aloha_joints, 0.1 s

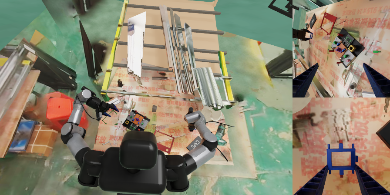R joints -49 -64 66 -68 -70 60 22, 366 -460 29, 1 -26 -97, -100 0 -1, 60. L joints -51 55 -28 -58 109 98 -104, 383 216 226, -26 -69 -68, -21 73 -66, 103. Camera 10 -49 1379, 42 1 -91, 5 -100 1
[-0.886, 0.960, -0.480, -1.010, 1.907, 1.716, -1.819, 0.99, -0.853, -1.121, 1.149, -1.182, -1.227, 1.055, 0.378, 0.58]

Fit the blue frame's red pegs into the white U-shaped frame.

[-0.886, 0.960, -0.480, -1.010, 1.907, 1.716, -1.819, 1.00, -0.853, -1.124, 1.150, -1.182, -1.225, 1.055, 0.379, 0.46]
